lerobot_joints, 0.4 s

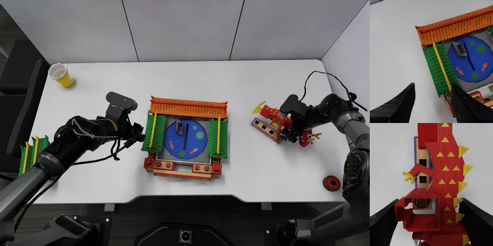R joints -13 103 -60 17 46 -76, 343 -343 85, 17 20 -97, 77 -64 1, 78. L joints -27 74 -50 1 39 -2, 292 167 201, 45 -22 -86, -40 -92 2, 48. Camera 2 -5 852, 42 2 -91, 1 -100 -2
{"right_j1.pos": -12.5, "right_j2.pos": 102.9, "right_j3.pos": -60.3, "right_j4.pos": 17.2, "right_j5.pos": 45.8, "right_j6.pos": -76.5, "right_grip.pos": 78, "left_j1.pos": -26.7, "left_j2.pos": 73.5, "left_j3.pos": -50.0, "left_j4.pos": 0.7, "left_j5.pos": 38.7, "left_j6.pos": -2.5, "left_grip.pos": 48}

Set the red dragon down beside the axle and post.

{"right_j1.pos": -12.6, "right_j2.pos": 103.2, "right_j3.pos": -59.4, "right_j4.pos": 17.5, "right_j5.pos": 45.8, "right_j6.pos": -76.7, "right_grip.pos": 38, "left_j1.pos": -27.0, "left_j2.pos": 73.1, "left_j3.pos": -49.8, "left_j4.pos": 1.7, "left_j5.pos": 37.1, "left_j6.pos": -2.0, "left_grip.pos": 49}
